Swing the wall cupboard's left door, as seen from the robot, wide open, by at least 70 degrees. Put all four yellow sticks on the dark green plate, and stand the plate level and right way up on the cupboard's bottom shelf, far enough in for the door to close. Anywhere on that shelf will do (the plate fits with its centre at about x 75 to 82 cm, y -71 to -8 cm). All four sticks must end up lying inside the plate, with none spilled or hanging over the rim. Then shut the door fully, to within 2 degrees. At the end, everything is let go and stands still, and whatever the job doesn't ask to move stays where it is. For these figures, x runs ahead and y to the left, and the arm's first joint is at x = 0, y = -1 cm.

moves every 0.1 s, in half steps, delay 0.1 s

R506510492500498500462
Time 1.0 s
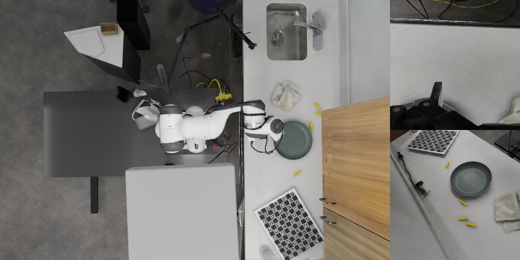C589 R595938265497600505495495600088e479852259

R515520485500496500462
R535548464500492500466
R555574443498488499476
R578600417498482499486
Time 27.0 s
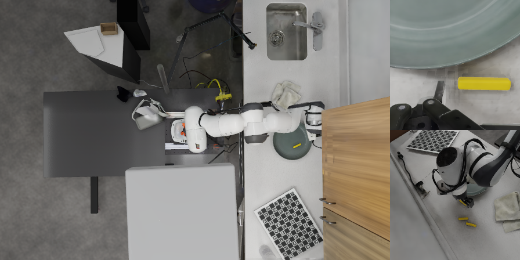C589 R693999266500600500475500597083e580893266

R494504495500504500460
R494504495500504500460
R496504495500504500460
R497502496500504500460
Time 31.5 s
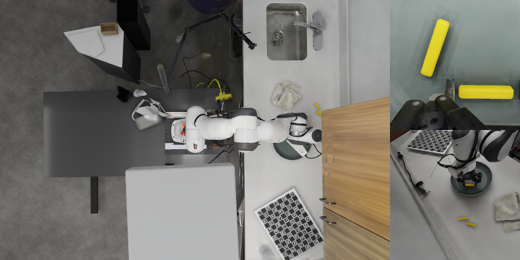C589 R668999250500600499429500570067e566872258

R513408527500524500500
R521380545502546501500
R543384581503582499484
R559400608504610497484
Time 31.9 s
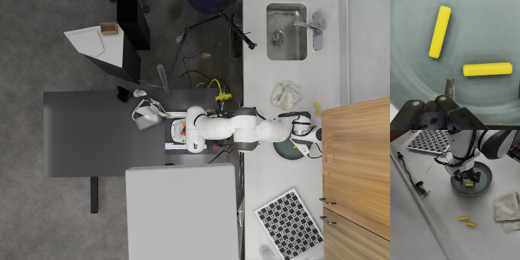C589 R673988253501600500442501581063e565872260

R572432626505630496487
R580460632506638497500
R590484631508644497500
R596496627508646497500
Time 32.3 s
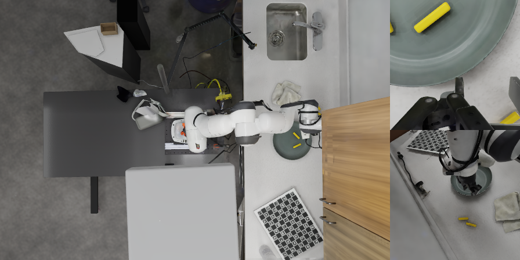C589 R683980270504600501494499600050e567874266

R594504617509640500500
R593506612509632500500
R581528595507606499500
R572550583505584498500
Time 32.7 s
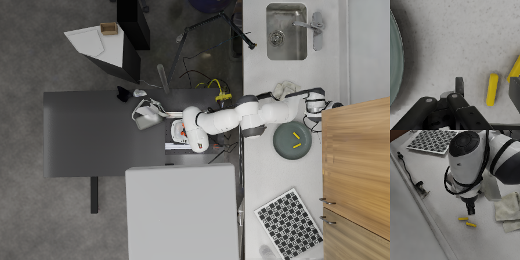C589 R696983288507600502563494578050e575888275

R553564559504554500500
R538570545502532501500
R525550529502518501500
R517530523502510501500
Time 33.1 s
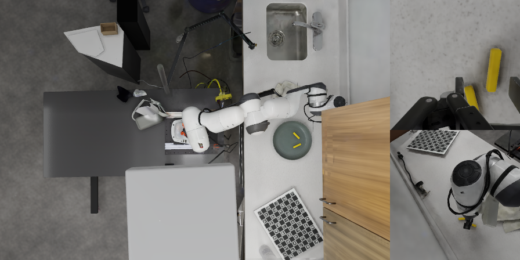C589 R702995294507600501577494563050e581900278

R512504520503508499500
R509490518503506499500
R505482516503506499500
R502478514503506499500
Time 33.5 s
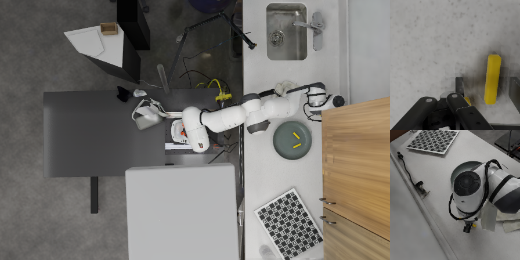C589 R704999295507600501578494563050e583905279

R500480513502506501500
R500480513502506501500
R498482512502506501500
R496484512
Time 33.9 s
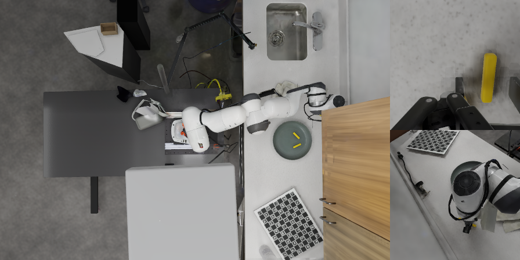C589 R704998296508600501578493562050e583906279

R495488509
R495494506
R495496502
hold
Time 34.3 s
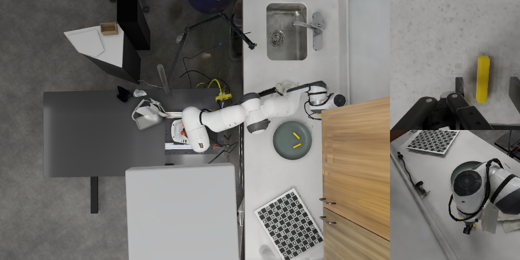C589 R704997297507600502579493561050e582906280

R497500496
hold
hold
hold
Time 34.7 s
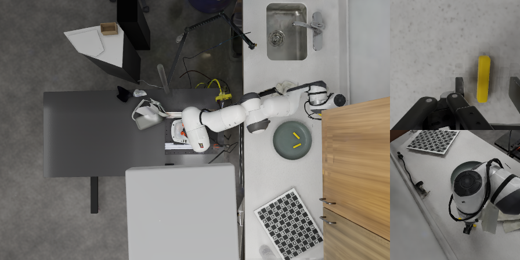C589 R704997297507600501579493561050e582906280

hold
R497506501
R496512498
R496514498
R498514499
R500512500501500498460
R502510501501500498460
R504508502501500498460
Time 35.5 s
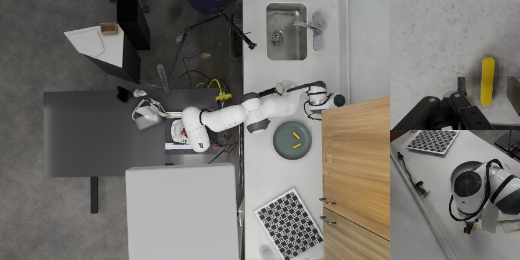C589 R703998297506600501579494560041e582906280

R504508502501500498465
R504506502501500498475
R504508502501500498485
R504506502501500498490
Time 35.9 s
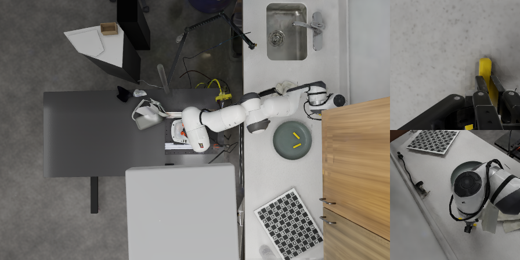C589 R703998297506600501579494560010e582906280

R504506502501500498490
R504486502501500498490
R502468501
R486430488
R472394476501498498490
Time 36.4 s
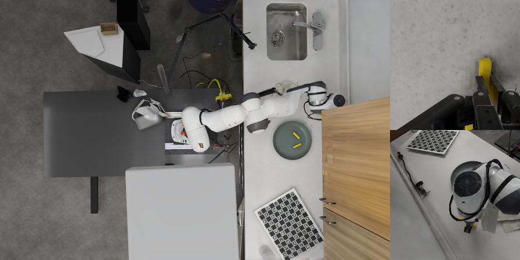C589 R704997297507600501579494560010e582904280

R438388447500494500490
R405396423499490502490
R368424399498486504490
R341450385497484505490
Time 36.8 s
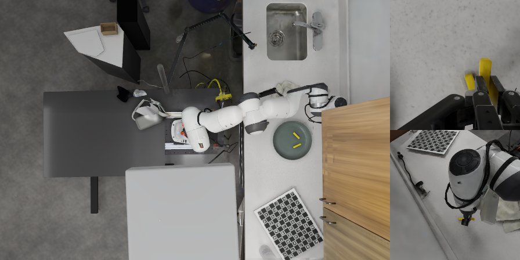C589 R700984291509600502579491561010e577892278

R322472375497484505490
R308484370499482506490
R307496372500480504490
R311502374499480502490
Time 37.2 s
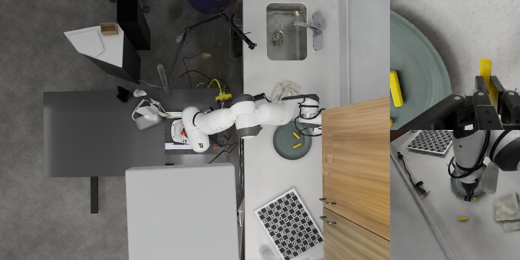C589 R681982272507600502576494565010e565874273

R333522392499482502490
R355538410500484500490
R394550440498486499490
R426556461498488499490
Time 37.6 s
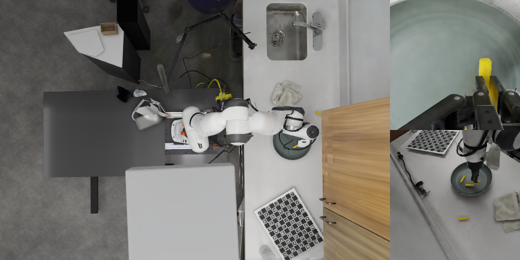C589 R660988256505600503573495568010e555863266

R457542479499490497490
R478528491501492498490
R493514496502494496490
R500508496502494496490
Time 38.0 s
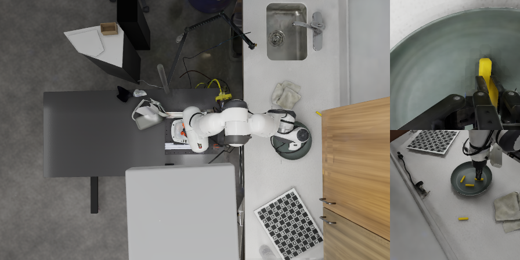C589 R651996252504600502571496570010e553862265

R500508496
R498512495
R498512495
R498512495
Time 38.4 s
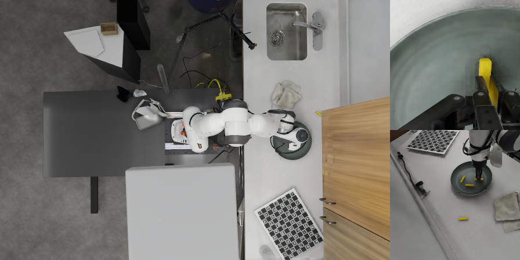C589 R652996252506600502571495570010e554862265

R497512496
R497512496
R497512496
R497512496
R497512496
R497512496
R497506496500496500515
R497502496500496500515
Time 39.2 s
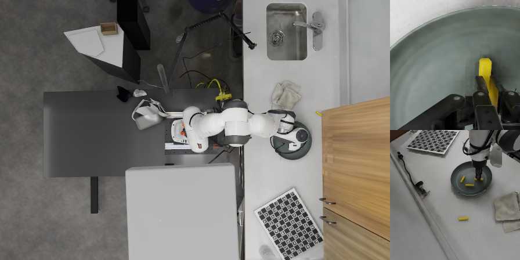C589 R652996252506600502571494570010e554862265

R497498496500496500515
R502492496500496500505
R506470497
R508448497
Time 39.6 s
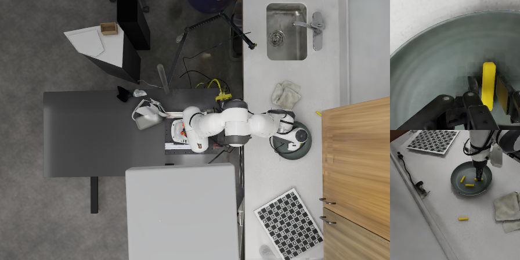C589 R651997252505600502571495570025e553862265

R532416512499494497500
R554388526498492499500
R595392552498488499525
R630408575498486499525
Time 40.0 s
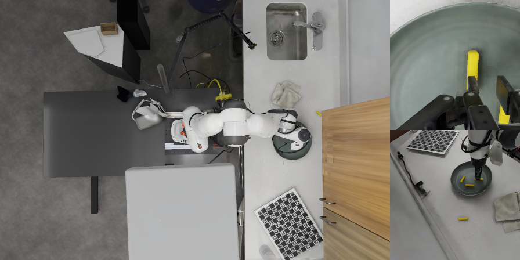C589 R657987255507600503569493572029e553862265

R657442589496486500521
R673474593493486501512
R677502588490486502500
R680516583490486502500
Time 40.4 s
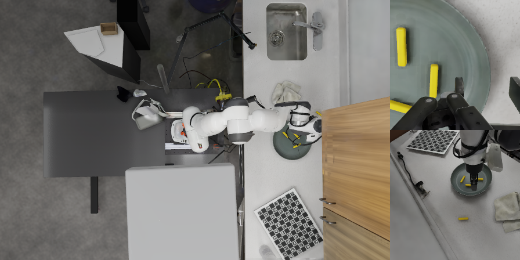C589 R674978268509599505564490576050e558866268

R662524569490488502500
R648526557490490502500
R621542541493492501500
R601558531493494501500
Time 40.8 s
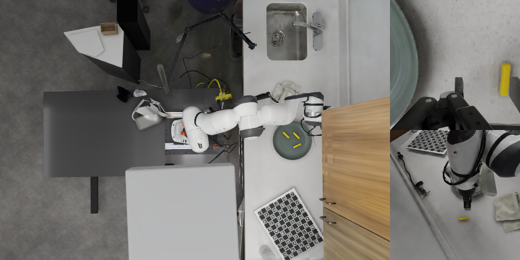C589 R694981281510599504559491580050e572882273

R577570518495496502500
R559574508
R544558503
R532540499
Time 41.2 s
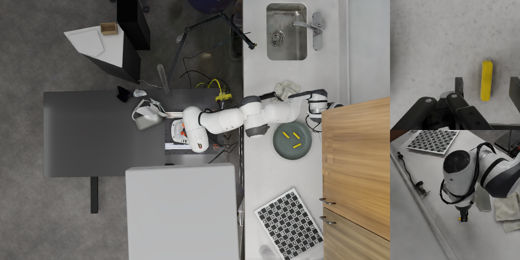C589 R703992285509600503557492581050e580897274

R524516497
R518502496
R514492496
R509488496
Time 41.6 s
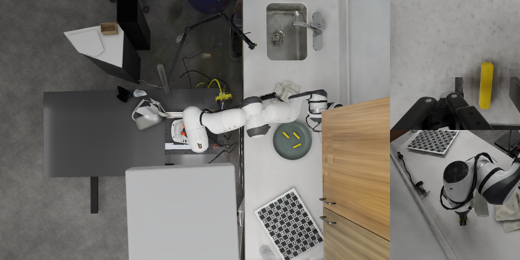C589 R706998285510599502557493582050e583903274

R506488497
R506490497
R505492496
R505494494
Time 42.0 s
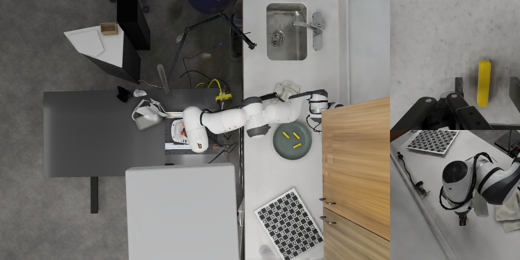C589 R706997285509600502557493582050e583904274

R505496496
R504500497
hold
hold
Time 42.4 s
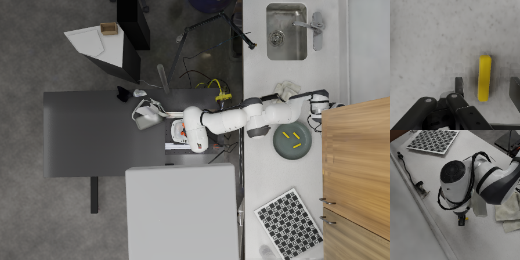C589 R707996284509600502558493582050e584905273

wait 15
R497504501
R497508501
R497510501
R497512501
R498512499500500500460
